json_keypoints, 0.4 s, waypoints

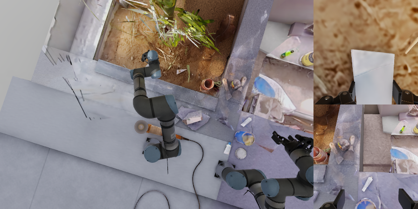R 379 -360 425, 50 1 -87, 2 -100 0, 87. L 663 508 -88, 0 0 -100, 96 -29 0, 61. Camera 282 353 1422, 5 2 -100, 30 -95 0
{"right": {"points": [318.9, -361.5, 529.1, 377.5, -306.9, 425.0, 379.7, -413.9, 425.1]}, "left": {"points": [663.0, 507.6, 32.0, 701.5, 496.6, -88.2, 624.0, 519.6, -87.9]}}

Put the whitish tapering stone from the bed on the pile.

{"right": {"points": [318.9, -361.5, 529.1, 377.5, -306.6, 425.0, 379.7, -414.2, 425.1]}, "left": {"points": [663.3, 508.3, 61.3, 682.8, 502.9, -58.8, 643.2, 514.7, -58.6]}}
